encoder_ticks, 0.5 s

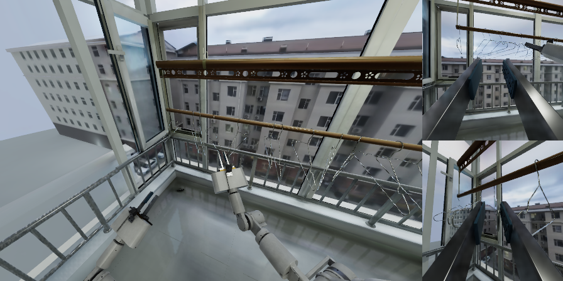R joints -68 101 68 -56 11 -41 -14, 636 -60 109, 83 23 51, 27 -96 0, 21. L joints -77 -85 109 -82 15 -48 -16, 491 275 -33, 78 -48 41, -52 -85 1, 29. Torso joints 85. Base. Camera 49 -1 509, 88 0 -47, 0 -100 0
1271,3200,2818,1409,2171,1582,1889,21,1176,1078,3284,1120,2218,1497,1869,29,85,0,0,2048

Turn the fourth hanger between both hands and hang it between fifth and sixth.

1272,3199,2820,1411,2173,1580,1889,0,1176,1078,3284,1120,2218,1497,1869,29,85,0,0,2048
